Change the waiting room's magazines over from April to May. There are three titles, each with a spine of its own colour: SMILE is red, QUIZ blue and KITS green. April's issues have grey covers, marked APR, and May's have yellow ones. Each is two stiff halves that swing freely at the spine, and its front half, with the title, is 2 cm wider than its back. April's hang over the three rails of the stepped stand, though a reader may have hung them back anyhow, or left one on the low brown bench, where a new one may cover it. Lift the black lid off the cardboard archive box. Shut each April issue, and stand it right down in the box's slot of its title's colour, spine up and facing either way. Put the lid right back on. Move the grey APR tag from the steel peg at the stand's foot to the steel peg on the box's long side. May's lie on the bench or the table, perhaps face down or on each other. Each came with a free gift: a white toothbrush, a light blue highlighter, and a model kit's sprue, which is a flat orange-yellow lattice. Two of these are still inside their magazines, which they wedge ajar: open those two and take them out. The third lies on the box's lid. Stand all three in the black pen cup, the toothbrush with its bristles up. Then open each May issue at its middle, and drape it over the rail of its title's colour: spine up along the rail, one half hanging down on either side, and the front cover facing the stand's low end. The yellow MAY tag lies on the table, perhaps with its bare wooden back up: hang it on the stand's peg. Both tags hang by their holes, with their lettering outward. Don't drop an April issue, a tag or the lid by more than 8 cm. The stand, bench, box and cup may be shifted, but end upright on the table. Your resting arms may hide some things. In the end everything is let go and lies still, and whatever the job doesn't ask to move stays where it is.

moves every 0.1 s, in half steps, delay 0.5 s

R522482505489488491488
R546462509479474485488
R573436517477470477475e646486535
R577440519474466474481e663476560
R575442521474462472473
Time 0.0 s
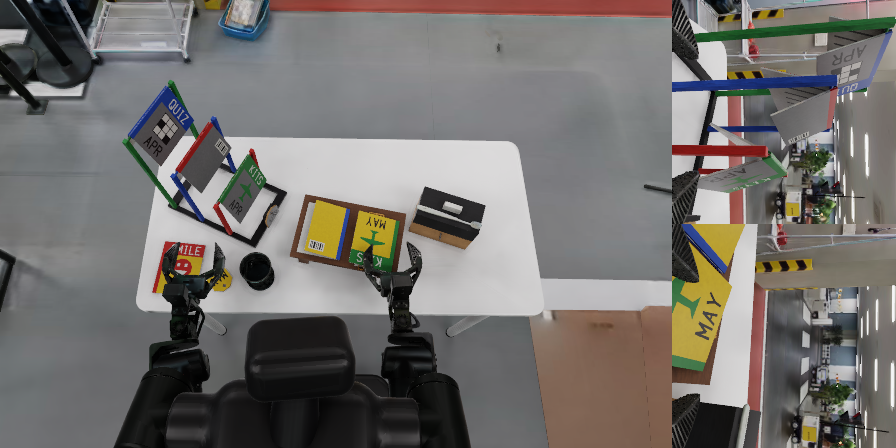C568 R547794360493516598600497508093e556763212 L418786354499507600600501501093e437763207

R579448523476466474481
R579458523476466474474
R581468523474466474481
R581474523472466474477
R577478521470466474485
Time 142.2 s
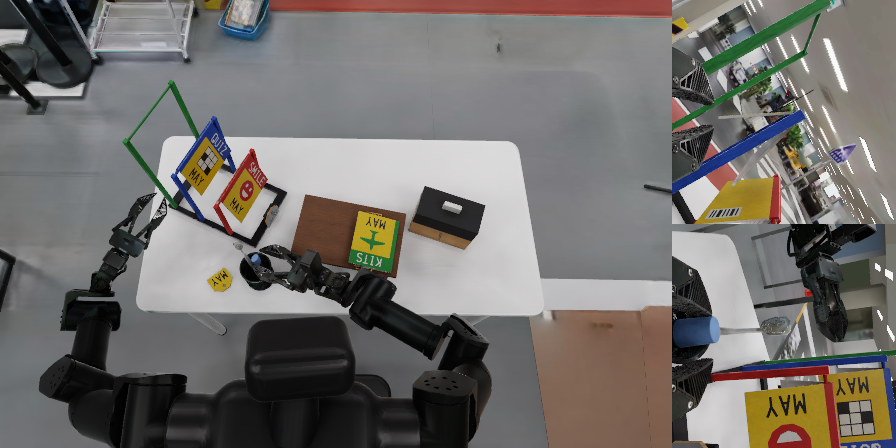C568 R454799343410522538541512590039e580756271 L393774376545490589580549465020e388748253

hold
hold
hold
R523488489 L517496479490496499500
R523488489 L528496474488496499500
R537484486 L559502448480500501500
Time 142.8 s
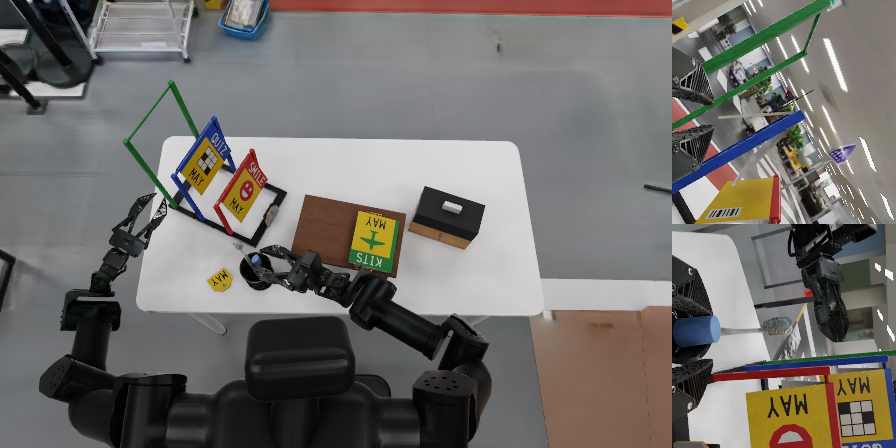C568 R455800343410522538541512590040e580756271 L393774376545490589580549465020e387747252

R561480482507504484500 L572502438468492500509
R551490491507504484500 L569498446474498500509
R549482485511504483500 L592502438468500500507
R565490486520510467494 L573504446464488498509
R547494491515506477494 L597500450470500500507e483434477
R537492488515504477500 L604522442458496501505e509536394
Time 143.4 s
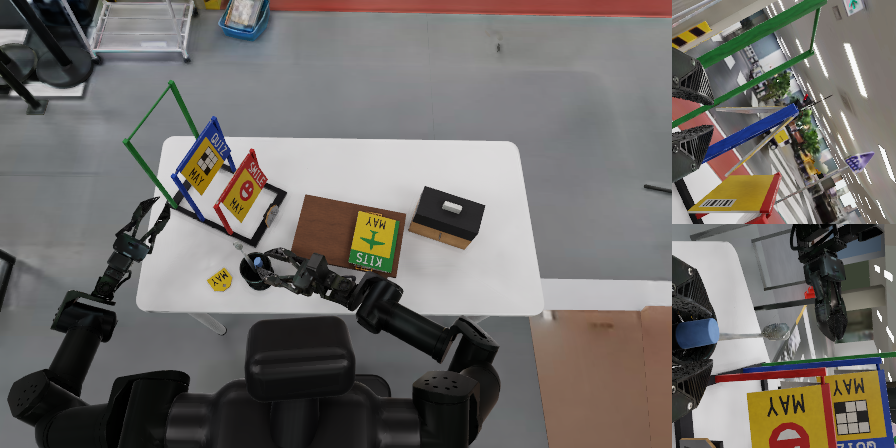C568 R461797340411524539542510590040e586754269 L397772372538499593583544466021e377735242

R530498494511504481500 L571510454466490500500e511576358
R541494491516506475500 L603476456456486499507e508576374
R563500492522512461500e525482486 L630476446440478498507e502566430
R571498484525512455492e523484485 L658464446432476496511e502532506
R539494488513506477492 L652464443444488497508e504526528
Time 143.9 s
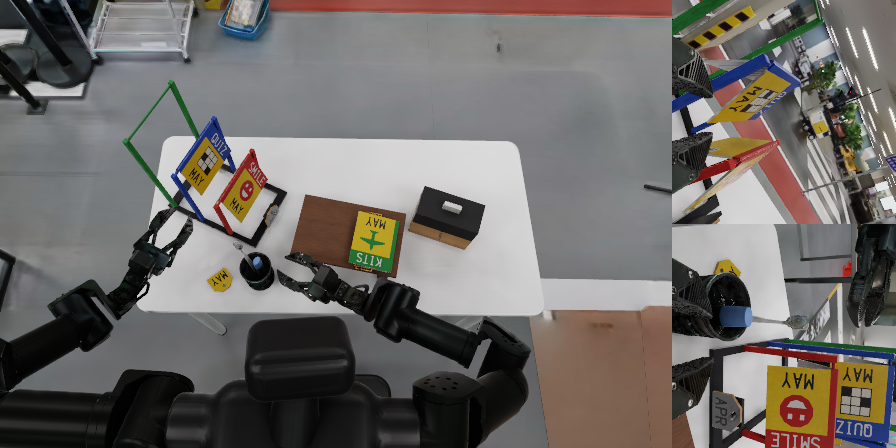C568 R475797337421537548548489587036e599746266 L413770362533521592585536462034e365699247

R537496486513506477494 L670454441448498499505e518466603
R534500496511506481500 L616454469470502500500
R537496486513506477500 L603466488464496502500e550366659
R534498496511506481500 L578466505480496499500e550334635
R537498486514506475500 L576478509464486504500e586278664
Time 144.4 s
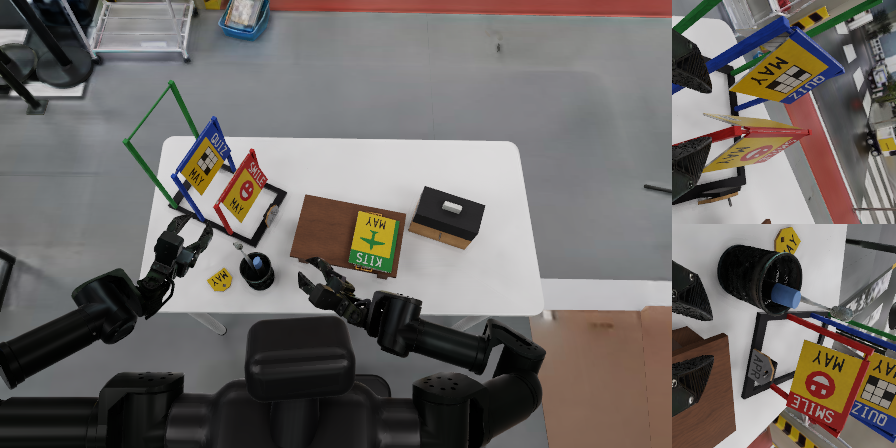C568 R488797336439549562548461578031e604742264 L426772357517550585592522468044e365697247

R532498496511506479500 L556484505467486508500e581284641
R531498486513504477500 L569478522455482513500e630258660
R561498492522510463500 L572476539441472518500e674254665
R567504482523512457500 L554466567444468525500e691288642
R565502482525512457500 L546454593457468521500e686352606
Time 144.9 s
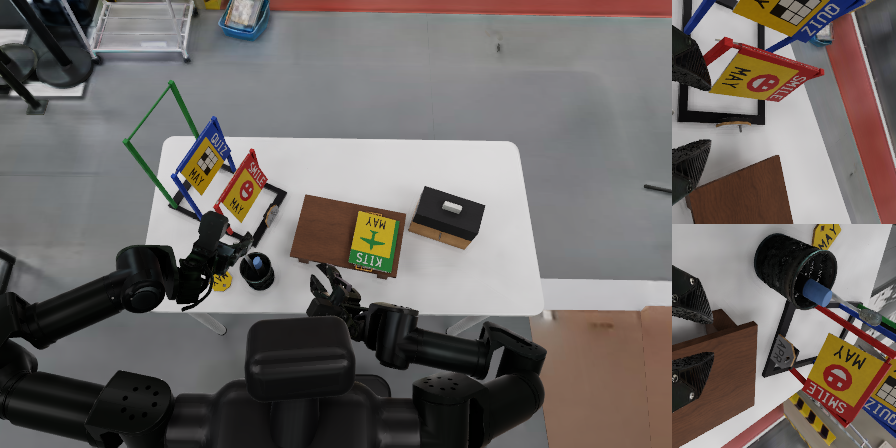C568 R499798334454552572543442569028e604742264 L451766350519570569594508466047e370700264

R559506480521512459500 L530462572479480513500e613430555
R555508481518510461500 L506486536500494506500
R531508488509506479500 L494506502
R510508493499502492500 L498504498
R500494506e500502492 L498504498
